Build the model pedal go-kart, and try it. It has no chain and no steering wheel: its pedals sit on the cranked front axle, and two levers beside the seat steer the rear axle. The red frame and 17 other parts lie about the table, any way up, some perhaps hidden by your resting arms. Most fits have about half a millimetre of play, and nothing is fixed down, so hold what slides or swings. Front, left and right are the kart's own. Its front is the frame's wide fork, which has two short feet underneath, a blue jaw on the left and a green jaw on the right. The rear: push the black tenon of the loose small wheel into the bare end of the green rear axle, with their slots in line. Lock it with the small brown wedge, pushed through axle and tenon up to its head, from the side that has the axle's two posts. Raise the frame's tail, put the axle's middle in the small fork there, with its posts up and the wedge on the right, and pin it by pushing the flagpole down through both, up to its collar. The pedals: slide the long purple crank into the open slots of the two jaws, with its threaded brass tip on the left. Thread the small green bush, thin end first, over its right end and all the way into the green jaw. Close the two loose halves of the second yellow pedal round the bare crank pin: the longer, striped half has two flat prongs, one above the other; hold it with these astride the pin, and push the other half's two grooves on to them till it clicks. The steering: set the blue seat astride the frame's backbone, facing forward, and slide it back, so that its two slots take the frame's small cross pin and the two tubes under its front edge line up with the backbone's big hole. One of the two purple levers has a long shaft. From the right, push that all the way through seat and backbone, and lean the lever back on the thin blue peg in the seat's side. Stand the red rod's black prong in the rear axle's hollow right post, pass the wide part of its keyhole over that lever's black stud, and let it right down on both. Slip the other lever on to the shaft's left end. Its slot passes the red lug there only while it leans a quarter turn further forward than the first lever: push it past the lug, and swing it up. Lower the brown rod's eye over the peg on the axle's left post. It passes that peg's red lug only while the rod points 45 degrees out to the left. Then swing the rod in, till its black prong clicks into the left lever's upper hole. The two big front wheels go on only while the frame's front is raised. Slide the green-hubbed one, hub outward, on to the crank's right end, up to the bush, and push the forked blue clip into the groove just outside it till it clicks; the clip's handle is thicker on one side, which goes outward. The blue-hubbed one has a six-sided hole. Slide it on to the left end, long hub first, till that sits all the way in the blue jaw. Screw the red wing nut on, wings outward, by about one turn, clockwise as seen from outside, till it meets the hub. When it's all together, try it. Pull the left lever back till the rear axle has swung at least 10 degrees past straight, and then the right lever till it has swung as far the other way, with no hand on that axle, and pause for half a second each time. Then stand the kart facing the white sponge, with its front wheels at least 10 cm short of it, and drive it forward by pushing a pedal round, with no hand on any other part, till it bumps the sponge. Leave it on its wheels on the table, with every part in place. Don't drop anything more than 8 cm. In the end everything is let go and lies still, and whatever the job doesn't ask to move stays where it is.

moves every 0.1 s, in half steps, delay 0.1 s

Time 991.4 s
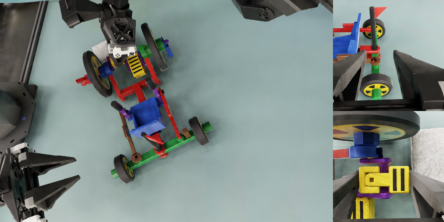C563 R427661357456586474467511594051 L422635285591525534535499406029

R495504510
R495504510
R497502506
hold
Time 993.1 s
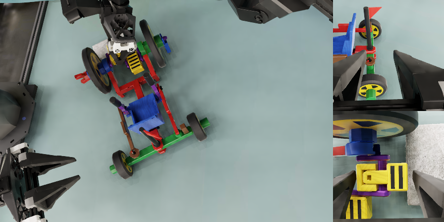C563 R427662360457586473468514594062 L422635285591525534535499406029

R508460501
R510448503
R512438505
R514436505
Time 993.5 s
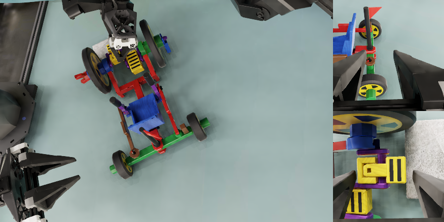C563 R428659361458586472468514594062 L422635285591525534535499406029

R514440505
R514438505
R534414501504498502500
R554384501
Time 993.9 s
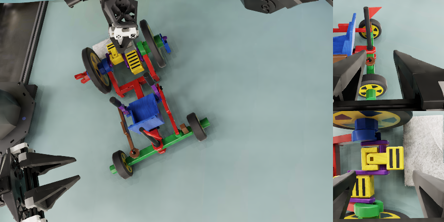C563 R431653363458586472468515594062 L422635285591525534535499406029

R564384499508502503500
R566406496508506501500
R567432488508506499500
R569444484508506499500
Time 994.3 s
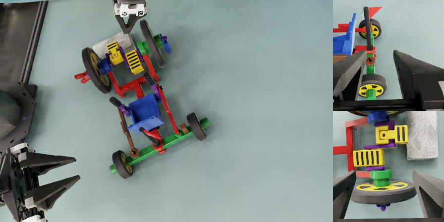C563 R442637364458587476470511595062 L422635285591525534535499406029

R573452484508506499500
R573458484508506497500
R549472486506504499500
R545478484504502500500
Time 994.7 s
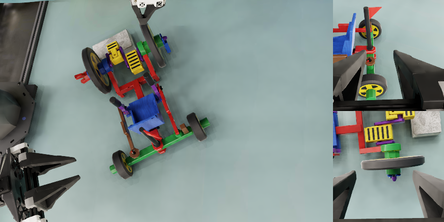C563 R455629362458589482475508596062 L422635285591525534535499406029

R545484482504502498500
R545482482
R529488489504502500500
R525490490
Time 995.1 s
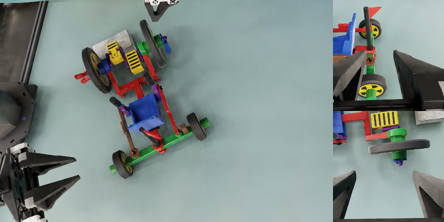C563 R460627361459590484476507597062 L422635285591525534535499406029

R525494488
R525494488502502500500
R523494488
R517496490
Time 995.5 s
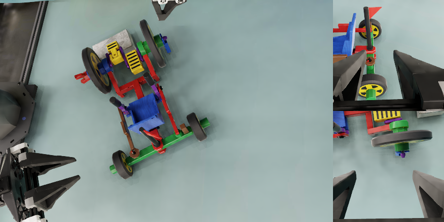C563 R464626360459590485477506597062 L422635285591525534535499406029

R517498490502500500500
R517498490
R517496488504500500500
R513498491
